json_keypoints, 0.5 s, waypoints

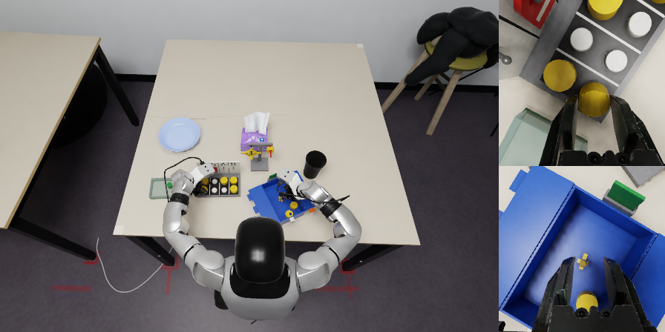R 328 -97 77, 34 44 -83, 82 -57 3, 28. L 351 221 32, 19 -31 -93, -83 -55 1, 29. Camera -117 40 1077, 48 0 -87, 2 -100 1
{"right": {"points": [287.3, -149.2, 176.9, 307.8, -82.7, 76.1, 347.5, -110.4, 77.6]}, "left": {"points": [328.4, 258.0, 144.3, 330.8, 207.5, 32.7, 372.0, 234.7, 32.2]}}

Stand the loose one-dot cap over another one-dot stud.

{"right": {"points": [270.7, -145.9, 173.7, 302.9, -80.8, 75.1, 336.5, -116.6, 74.7]}, "left": {"points": [329.7, 255.1, 144.0, 343.9, 212.9, 32.1, 360.7, 223.8, 31.9]}}
